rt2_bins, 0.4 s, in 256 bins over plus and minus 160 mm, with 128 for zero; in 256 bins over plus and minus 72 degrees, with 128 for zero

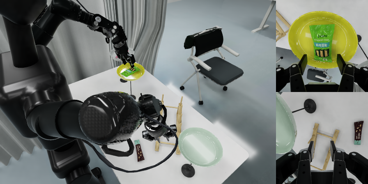R 347 -336 261, 35 -4 -94, -79 52 -32, 35. L 487 171 298, 30 -5 -95, -20 97 -11, 67. Camera 41 -600 901, 41 61 -68, 83 -56 0

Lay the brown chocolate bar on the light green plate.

0 119 152 99 138 130 132 111 106 130 146 128 129 128 0
